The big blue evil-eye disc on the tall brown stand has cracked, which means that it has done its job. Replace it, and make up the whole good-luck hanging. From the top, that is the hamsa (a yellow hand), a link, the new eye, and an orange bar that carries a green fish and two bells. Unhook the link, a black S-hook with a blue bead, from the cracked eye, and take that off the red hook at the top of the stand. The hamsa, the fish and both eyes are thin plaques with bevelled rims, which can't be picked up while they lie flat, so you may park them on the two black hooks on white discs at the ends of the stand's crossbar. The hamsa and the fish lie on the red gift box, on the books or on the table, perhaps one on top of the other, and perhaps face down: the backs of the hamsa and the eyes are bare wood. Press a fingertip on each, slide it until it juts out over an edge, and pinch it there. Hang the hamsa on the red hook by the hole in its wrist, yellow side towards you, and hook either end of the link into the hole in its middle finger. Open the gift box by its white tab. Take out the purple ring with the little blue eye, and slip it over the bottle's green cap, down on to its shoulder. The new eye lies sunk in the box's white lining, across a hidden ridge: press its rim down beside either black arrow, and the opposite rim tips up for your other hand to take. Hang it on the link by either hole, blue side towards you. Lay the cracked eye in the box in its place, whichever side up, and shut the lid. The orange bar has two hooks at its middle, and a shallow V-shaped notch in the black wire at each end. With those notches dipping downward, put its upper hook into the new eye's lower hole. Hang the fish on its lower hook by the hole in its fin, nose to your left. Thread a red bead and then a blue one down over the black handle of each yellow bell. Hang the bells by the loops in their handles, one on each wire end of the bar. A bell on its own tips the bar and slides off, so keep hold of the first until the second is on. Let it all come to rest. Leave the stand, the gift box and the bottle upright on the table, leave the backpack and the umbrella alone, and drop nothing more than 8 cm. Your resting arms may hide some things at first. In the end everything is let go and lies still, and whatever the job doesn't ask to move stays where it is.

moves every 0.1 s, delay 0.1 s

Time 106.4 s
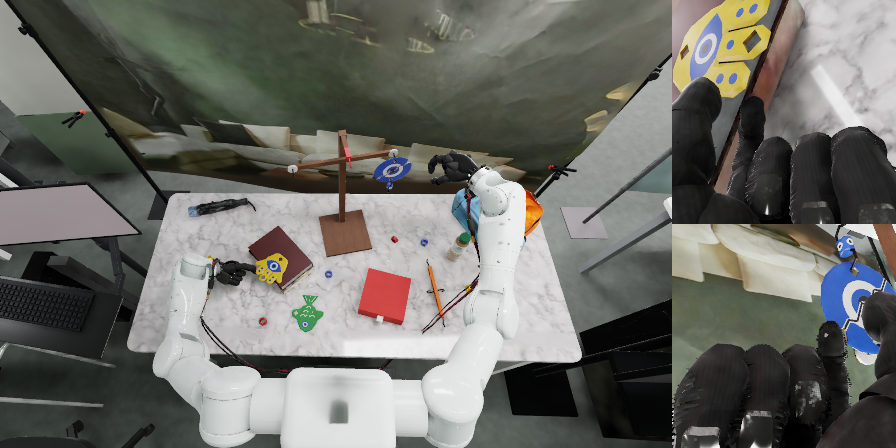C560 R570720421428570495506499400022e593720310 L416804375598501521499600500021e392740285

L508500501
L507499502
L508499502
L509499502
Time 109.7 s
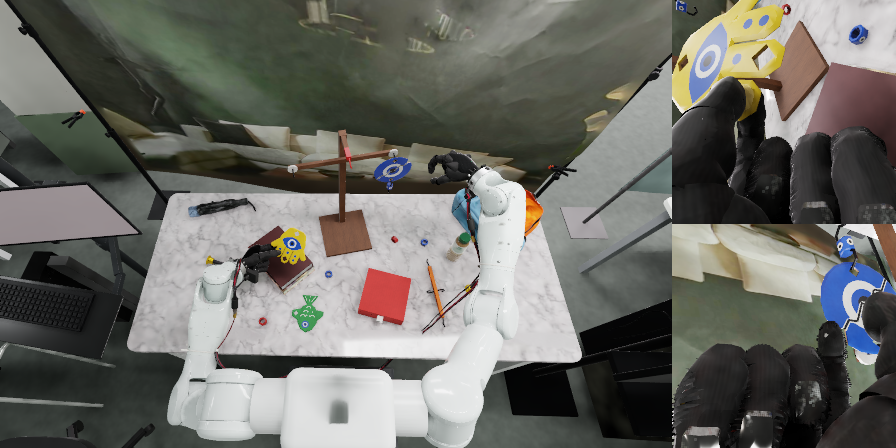C560 R570720421428570495506499400022e593720310 L449762379589473536505585552001e404756259

L550449502523491494500e538519488
L552451501522492493500
L553451502522492493500
L552451502522492493500
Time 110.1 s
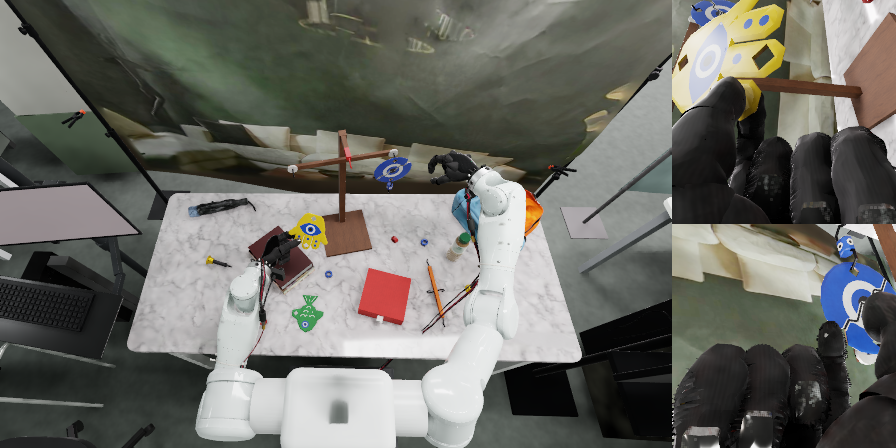C560 R570720421428570495506499400022e593720310 L467742380581455536501563577001e420764256

L552450502522492493500
L552450503523492494500
L551453506522493494500
L549456509521493494500
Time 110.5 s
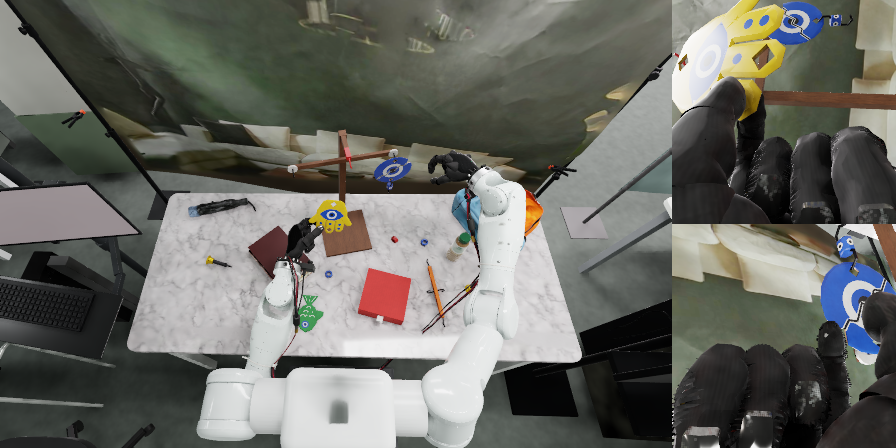C560 R570720421428570495506499400022e593720310 L485722382573438529493535593001e436767261

L539466515519493494500
L530475520518494495500
L517488529514495497500
L510495533512496497500
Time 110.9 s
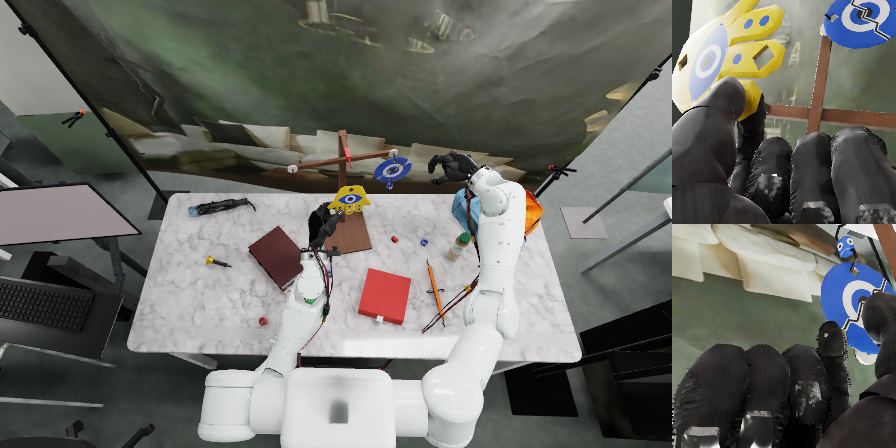C560 R570720421428570495506499400022e593720310 L496712388566427520486514598001e447766271

L503499531510496498500
L501500526507496499500
L500500518504498499500
L501500511503499499500
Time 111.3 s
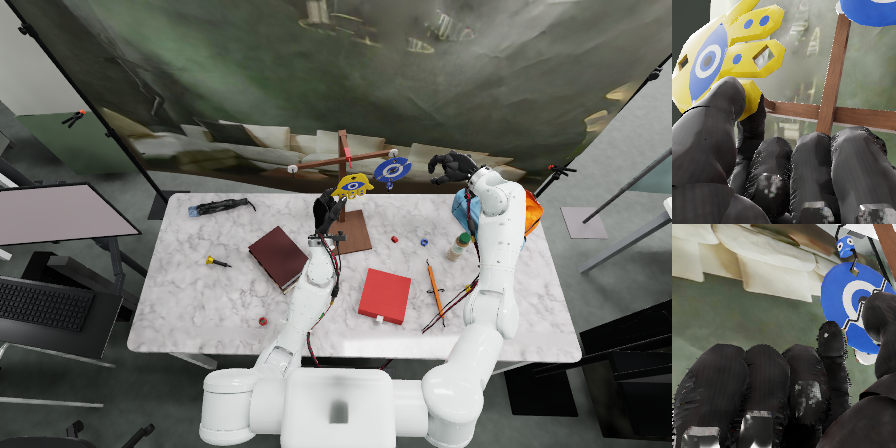C560 R570720421428570495506499400022e593720310 L498711399562423513481501598001e452762283

L501500505
L501500502
hold
hold
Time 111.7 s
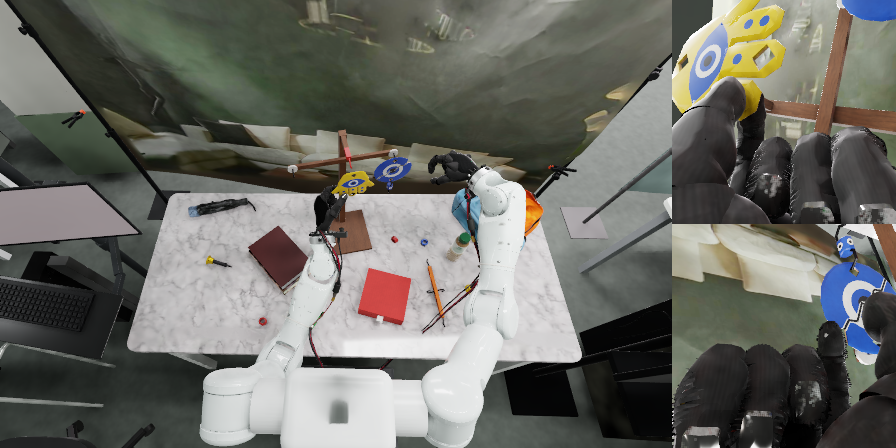C560 R570720421428570495506499400022e593720310 L498711400562422512480500598001e453761286

L498498507499501500500
L496498513497503500500
L496498510498502500500
L496499509
L498501509
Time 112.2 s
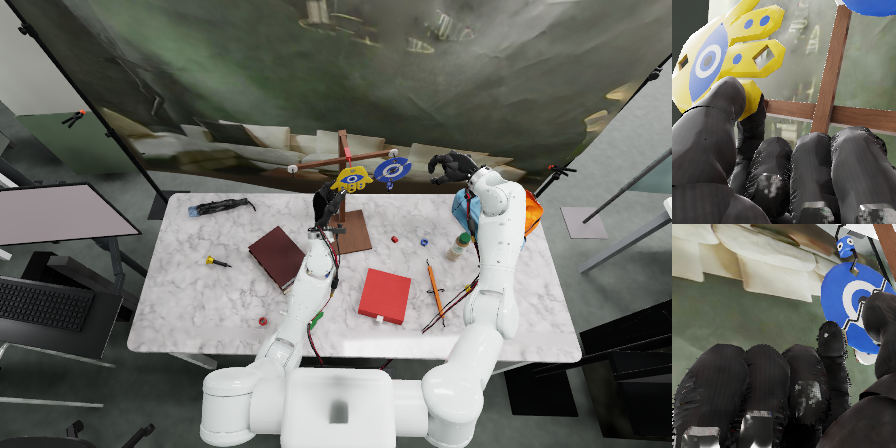C560 R570720421428570495506499400022e593720310 L497711404562423513483502598001e453760288

L498501508
L499502506
L498502507
L498502506
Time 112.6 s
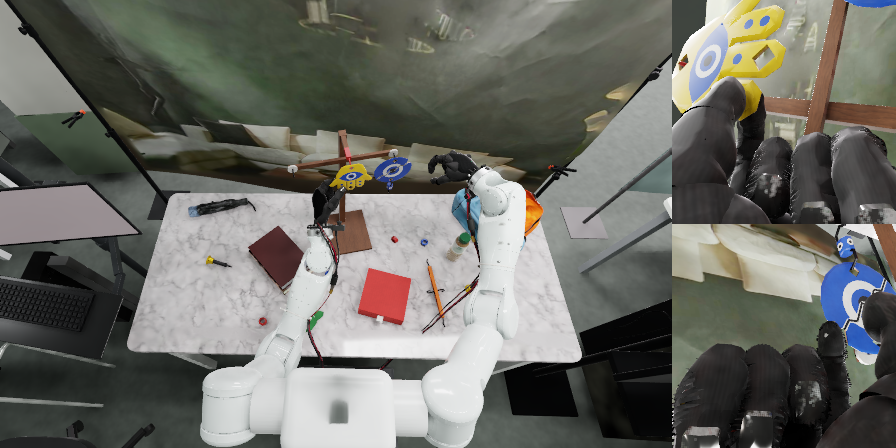C560 R570720421428570495506499400022e593720310 L496711407562423513482502598000e453759290

L499504505
L500506503
L500505502
hold
